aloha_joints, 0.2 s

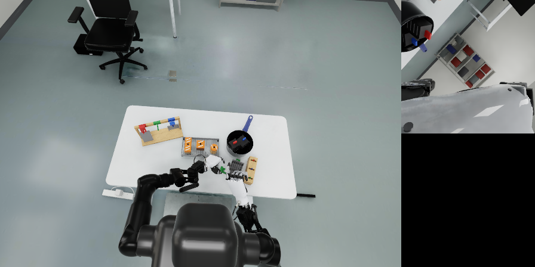R joints -25 -10 71 129 134 -22 -22, 326 -152 268, 96 13 -27, 10 71 70, 82, tips -50 84 194, -51 196 179, -63 128 153, -84 130 144, -104 131 134. L joints -59 -2 -5 -70 74 7 28, 393 -122 1, -23 -77 -59, 96 -29 0, 58, tips 39 113 194, 41 192 191, 56 130 159, 76 134 150, 96 137 141. Camera 67 10 1147, 43 2 -90, 7 -100 2
[-1.027, -0.039, -0.092, -1.222, 1.287, 0.130, 0.489, 0.62, 0.039, 0.113, 0.194, 0.041, 0.192, 0.191, 0.056, 0.130, 0.159, 0.076, 0.134, 0.150, 0.096, 0.137, 0.141, -0.442, -0.177, 1.235, 2.254, 2.345, -0.377, -0.378, 0.84, -0.050, 0.084, 0.194, -0.051, 0.196, 0.179, -0.063, 0.128, 0.153, -0.084, 0.130, 0.144, -0.104, 0.131, 0.134]

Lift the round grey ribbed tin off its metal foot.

[-1.023, -0.042, -0.089, -1.211, 1.290, 0.133, 0.483, 0.59, 0.039, 0.113, 0.194, 0.041, 0.193, 0.191, 0.056, 0.130, 0.159, 0.076, 0.134, 0.150, 0.096, 0.137, 0.141, -0.442, -0.177, 1.235, 2.254, 2.345, -0.377, -0.378, 0.81, -0.050, 0.084, 0.194, -0.051, 0.196, 0.179, -0.063, 0.128, 0.153, -0.084, 0.130, 0.144, -0.104, 0.131, 0.134]
